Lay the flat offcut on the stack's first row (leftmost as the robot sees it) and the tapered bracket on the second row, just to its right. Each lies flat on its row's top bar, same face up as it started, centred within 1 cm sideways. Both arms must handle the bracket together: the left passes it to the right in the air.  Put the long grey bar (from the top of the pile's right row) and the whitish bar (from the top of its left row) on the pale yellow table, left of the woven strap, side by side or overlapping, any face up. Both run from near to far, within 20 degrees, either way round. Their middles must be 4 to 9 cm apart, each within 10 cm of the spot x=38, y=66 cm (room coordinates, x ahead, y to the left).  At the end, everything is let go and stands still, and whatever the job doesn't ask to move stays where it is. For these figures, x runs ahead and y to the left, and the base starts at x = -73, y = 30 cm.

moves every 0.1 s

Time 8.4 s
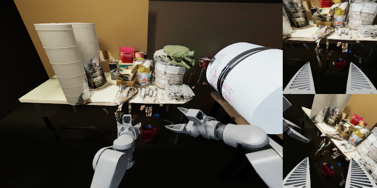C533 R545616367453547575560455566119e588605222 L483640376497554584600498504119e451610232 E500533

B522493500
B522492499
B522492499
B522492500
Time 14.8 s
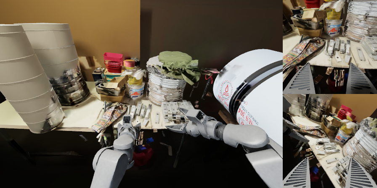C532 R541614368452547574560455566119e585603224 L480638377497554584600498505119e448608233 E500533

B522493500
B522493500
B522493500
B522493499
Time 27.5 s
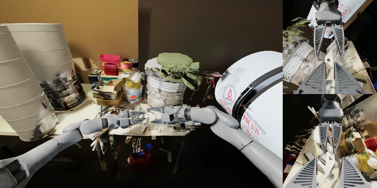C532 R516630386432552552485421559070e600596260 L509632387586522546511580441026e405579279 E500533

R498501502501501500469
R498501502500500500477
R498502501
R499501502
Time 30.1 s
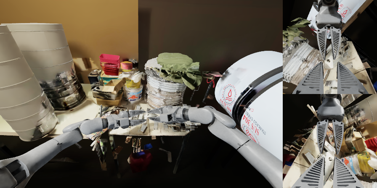C532 R515631387433552552484420559028e599597261 L509631386586522546511580441045e405579278 E500533

hold
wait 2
L499498501498497497500e498503494
L498495502492489488500e496510482
L493498500485481480500e493516467
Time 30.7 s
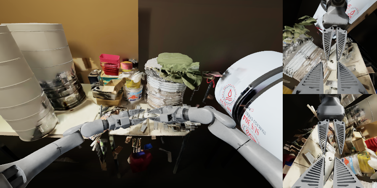C532 R515631387433552552484420559028e599597261 L509629388583516554526573437045e404581274 E500533

L486514492477476477500e491518456
L482532481473476478500e491516452
L484542471474481484500e492511457
L490535474481488490500e494506470
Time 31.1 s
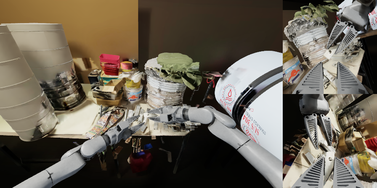C532 R515631387433552552484420559028e599597261 L503638382569517571562538431045e401586259 E500533

L495518486491495496500e497502486
L497506497
L497500501
hold
L498500501
L498500502
L498499502
L498499501
L498500501
L498500502
L498500502
L498500502
L498500502
L498500502
L496499506500497500500e501501500
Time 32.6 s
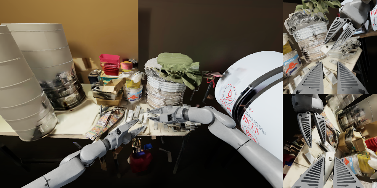C532 R515631387433552552484420559027e599597261 L502642380567520572564534431045e401587256 E500533

L489497520499493498500e504503502
L481493536497487496500e508506505
L472493550495481495500e512509509
L467495555493478494500e516510512
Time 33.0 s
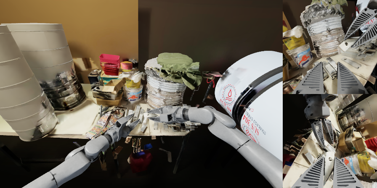C532 R515631387433552552484420559027e599597261 L492641395551521583579526445045e404590258 E500533

L465497554490476493500e519512514
L465502548488476493500e522512516
L472508536486477493500e524511517
L479512525485479493500e526510518
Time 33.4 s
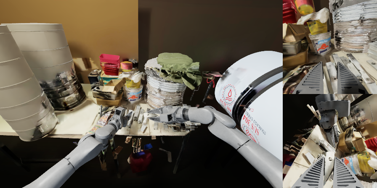C532 R515631387433552552484420559027e599597261 L477644413523535591596510472045e413594264 E500533

L490513514484483494500e526508519
L499513504484487495500e526506518
L507510497485490496500e524505517
L513507492486493497500e522503516
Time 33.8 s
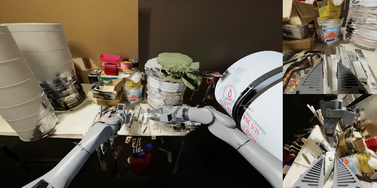C532 R515631387433552552484420559027e599597261 L476651413508554583599500490045e422596271 E500533

L515503491489496498500e519502513
L513500493492499499500e514501510
L509499495496500500500e509500506
L504497499e504500502
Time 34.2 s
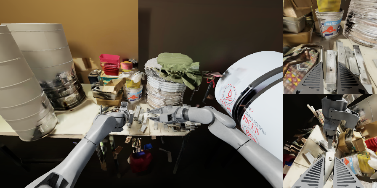C532 R515631387433552552484420559027e599597261 L479652410507562578600499492045e427597274 E500533

L502498500
L501498500
L500498501
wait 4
R498498502500502502490e497502498
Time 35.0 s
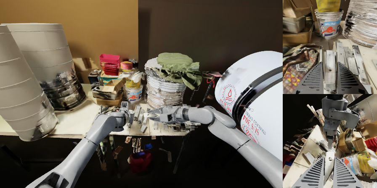C532 R514631387433552553485420559027e598597261 L480652410507562578600499492045e428597274 E500533

R494493508499506506490e490507495
R491488516497512512490e481513491
R492485522495518517490e472518487
R497487524493522521490e464520482
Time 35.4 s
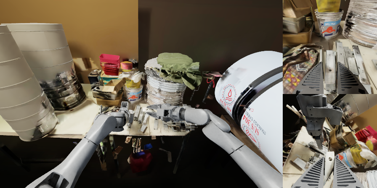C532 R512625395436542564511422562027e590602258 L480652410507562578600499492045e428597274 E500533

R507494523491526523490e459520478
R518505519489528522490e457518475
R527516512487528521490e457514474
R533524505486526519490e459510476
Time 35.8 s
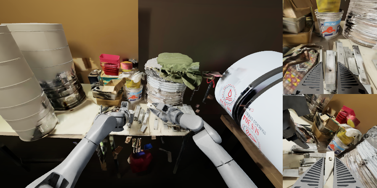C532 R521626403453536581556441559027e574608249 L480652410507562578600499492045e428597274 E500533

R532529497486523516490e464507478
R525528493488518512490e472504482
R515520493493510507490e483502489
R507509496497504503490e493501494
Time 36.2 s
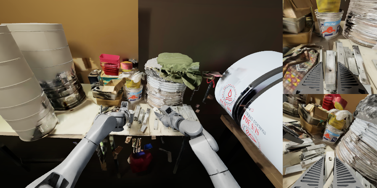C532 R530635402464540584575458552027e565610244 L480652410507562578600499492045e428597274 E500533

R503503498
R502501499
R502502500
R502502500
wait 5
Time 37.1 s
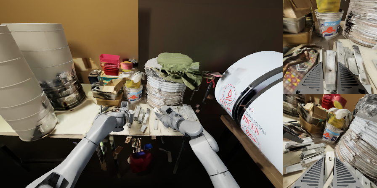C532 R530635401465541584575459551027e564610244 L480652410507562578600499492045e428597274 E500533

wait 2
R507498507500503501490e497500504
R526493524499512505490e488498515
R547490542496522510490e477494531
R557491549493529514490e468488545
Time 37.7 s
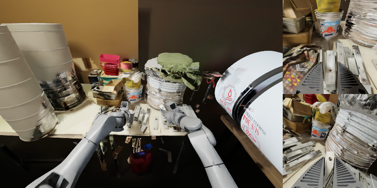C532 R545635412481542589588468534027e558608251 L480652410507562578600499492045e428597274 E500533

R552497544490531516490e462481552
R536505531487529517490e459474553
R513510517484524517490e460469550
R491510505484517515490e465467543
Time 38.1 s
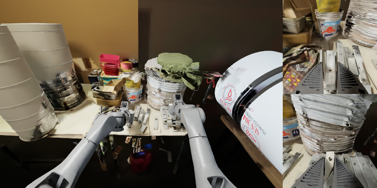C532 R560640421504558582600493500027e544599270 L480652410507562578600499492045e428597274 E500533

R479506499487510511490e473472532
R481502498491505506490e483480520
R489497500497501503490e493490510
R496496502
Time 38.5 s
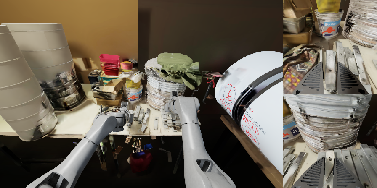C532 R554642420504566575600501494027e538592277 L480652410507562578600499492045e428597274 E500533

R500498501
R501498501
R501498501
R501498501
R501498501
R501498501
hold
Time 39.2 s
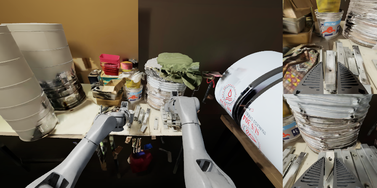C532 R554641420504566575600501494027e538592277 L480652410507562578600499492045e428597274 E500533

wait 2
R500502501e500499501
R500510503e501500501
R500514502e502501500
R500510500e502501500
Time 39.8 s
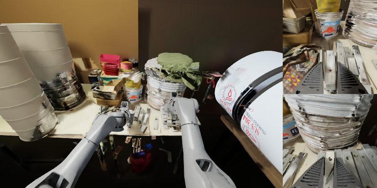C532 R554643422504566575600501494027e538592277 L480652410507562578600499492045e428597274 E500533

R500505499
R500504498
R499503498
R499503498
R499503498
R499503498
R499503498
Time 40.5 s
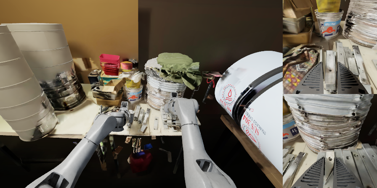C532 R554644421504566575600501494027e538592277 L480652410507562578600499492045e428597274 E500533

R500503499
R500502499
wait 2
R500500500499501500517
R500500500499501500517
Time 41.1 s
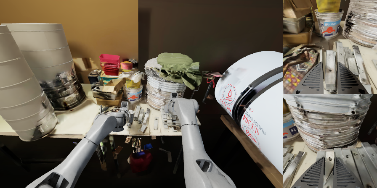C532 R554645421504566575600501493034e538592277 L480652410507562578600499492045e428597274 E500533

R499499500500500500516
hold
hold
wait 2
R500499498e500502497
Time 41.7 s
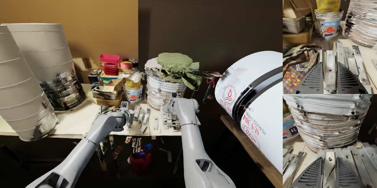C532 R555644421505566575600501493042e538593276 L480652410507562578600499492045e428597274 E500533

R501496491502499499500e501508487
R500491482505498499500e502517473
R499487471507498498500e504522460
R497483463508497498500e505524451
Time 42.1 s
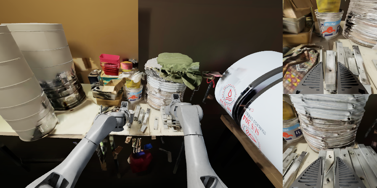C532 R554638414504559580600500496042e538599266 L480652410507562578600499492045e428597274 E500533

R490480457508496499500e505521447
R486478455507495500500e505517447
R484478456506495501500e505512450
R486482463505496501500e504508459
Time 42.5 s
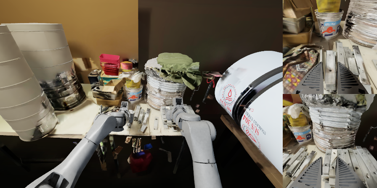C532 R549628398498550586600500502042e540605247 L480652410507562578600499492045e428597274 E500533

R490491475502498501500e503504473
R495497489e501501489
R498500497
R498501499
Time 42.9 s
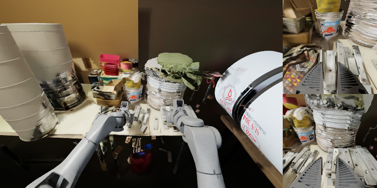C532 R547626393497549587600501503042e540606242 L480652410507562578600499492045e428597274 E500533

R498501499
hold
hold
hold
hold
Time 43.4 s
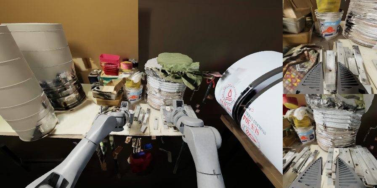C532 R547626393497550587600501503042e540606242 L480652410507562578600499492045e428597274 E500533

hold
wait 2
L500504501e501500501
L499511503e501499502
L499514504e501499502
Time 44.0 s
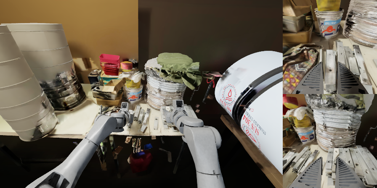C532 R547626393497550587600501503042e540606242 L480654411507562578600499492045e428597274 E500533

L499509503e501499502
L499503501
hold
hold
hold
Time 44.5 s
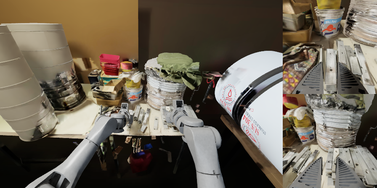C532 R546626393497550587600501503042e540606242 L479655412507562578600499492045e428597275 E500533

L500501500500500500460
L500501500500500500460
L500501500500500500474
L500501500500500500474
L500501500500500500474
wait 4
L500495500501500499490e501502497
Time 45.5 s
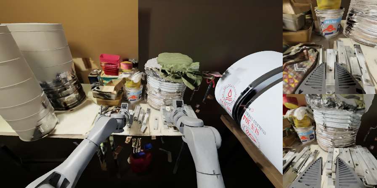C532 R546626393497550587600501503042e540606242 L479655412507562578600499492027e428597274 E500533

L497480502504501496490e501507488
L489460503508501494490e502512476
L475450498510500494490e503516466
L457449490510498495490e504518458
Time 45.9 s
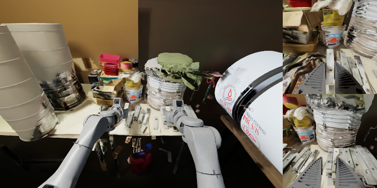C532 R546626393497550587600501503042e540606242 L469638414510551585599493492027e428601264 E500533

L441455481509496497490e504517454
L435466473507495499490e505514455
L442477471504495501490e505510461
L464488478502496501490e504505475
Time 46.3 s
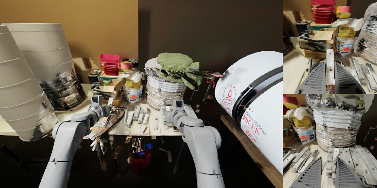C532 R546626393497550587600501503042e540606242 L444625405504543590600494498027e429606249 E500533

L487496490e502502489
L498499497
L499498499
L498498500
L498498500
L498498500
L498498500
L498498500
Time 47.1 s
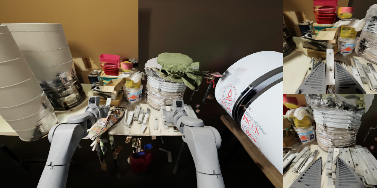C532 R546626393497550587600501503042e540606242 L443625404504543590600494499027e430607247 E500533

L498498500
L499498500
hold
hold
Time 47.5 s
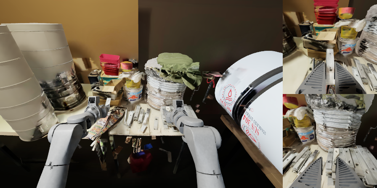C532 R546626393497550587600501503042e540606242 L442624404503543590600494499027e429607247 E500533

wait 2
L494501502e499500502
L476506509500498501490e497498506
L451513516499496504490e494496512
L430518520498496505490e490494518
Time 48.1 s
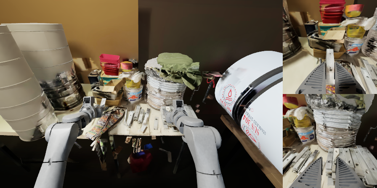C532 R546626393497550587600501503042e540606242 L428628408499544590600497503027e428606250 E500533

L417522519497496505490e488492521
L411527515495496505490e487490523
L415531507494498504490e486489524
L424535499493499501490e487488523
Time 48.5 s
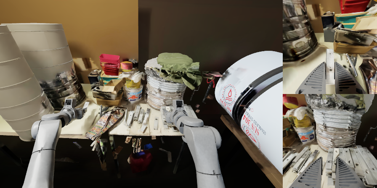C532 R546626393497550587600501503042e540606242 L393641411492550586600504507027e423602257 E500533

L438538492491501499490e488488522
L454537488491502497490e489488521
L470531488493503496490e491489517
L484525490494503496490e493492512
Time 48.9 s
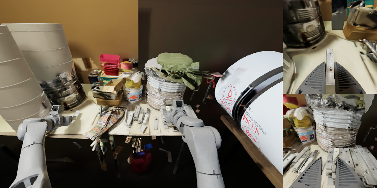C532 R546626393497550587600501503042e540606242 L375656405497561580600501504027e419598264 E500533

L494515494497502497490e496494508
L498504499e498497504
hold
hold
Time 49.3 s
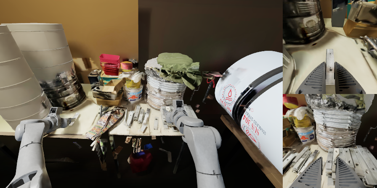C532 R546626393497550587600501503042e540606242 L374658404499562579600499503027e419597265 E500533

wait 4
L500504501e498498501
L501511503e496497501
L501512503e496497501
L500507501e497498501
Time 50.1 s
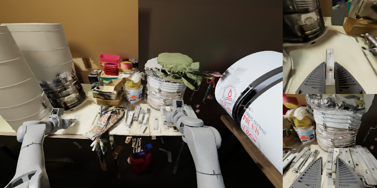C532 R546626393497550587600501503042e540606242 L374661405499562578600499502027e418597266 E500533

hold
hold
hold
hold
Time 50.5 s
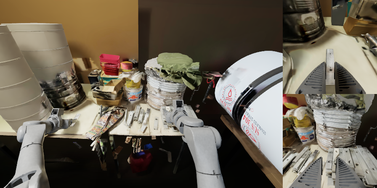C532 R546626393497550587600501503042e540606242 L374661405499562579600499503027e417597266 E500533

L500500500500500499518
L500500500500500500518
L500499500500500500517
L501499501500500500505
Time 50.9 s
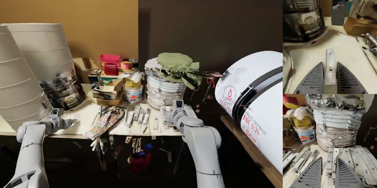C532 R546626393497550587600501503042e540606242 L374662405499562579600499503042e417596265 E500533

hold
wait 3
L499497500e500501499
L498493501501499504500e501503494
L499485502503499508500e502506486
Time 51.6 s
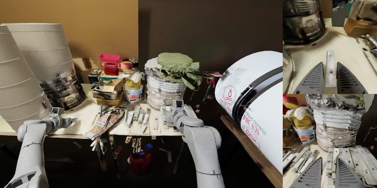C532 R546626393497550587600501503042e540606242 L374659407496560580600503503043e417597264 E500533

L503480500505498510500e502509478
L512476498506499511500e503511472
L526472496507500511500e504511468
L541470493508501509500e505511464
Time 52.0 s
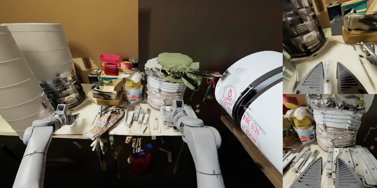C532 R546626393497550587600501503042e540606242 L382646408487550585598517505043e419601254 E500533

L556470488508502506500e505510461
L566472482507502504500e505508460
L573474477507503501500e506506460
L572478472506504498500e506504461
